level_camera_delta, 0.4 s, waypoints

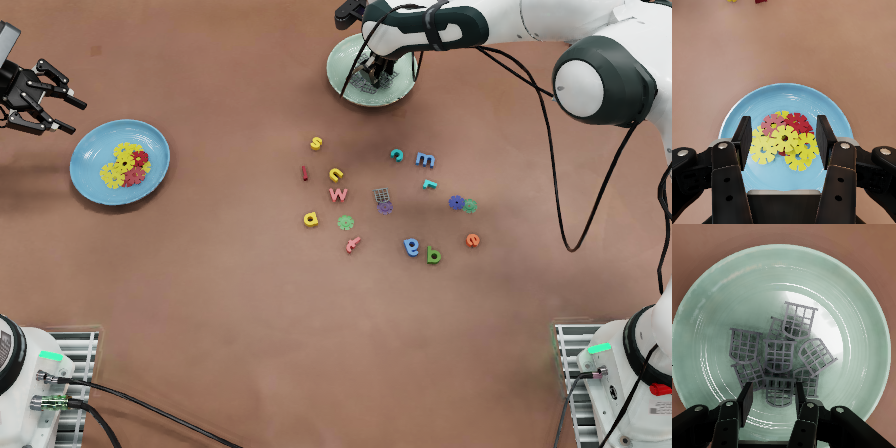R 105 1052 835, 0 100 0, 65 0 76, 44. L -472 920 636, 77 61 -16, -20 0 -98, 53. Camera 1083, 0 91 42, 100 0 0

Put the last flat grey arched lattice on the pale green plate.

R499453466500510500499 L500500500500500500501
